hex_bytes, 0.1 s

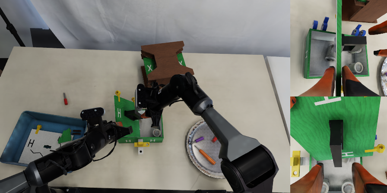R 11 677 294, -49 87 1, -1 -2 100, 37. L -80 661 230, 33 74 59, 91 -41 0, 6. Camera 878, 2 89 46, 100 -2 0

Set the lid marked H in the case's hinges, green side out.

83081E7E681E8CD84C9D68008008008088017FFFFF
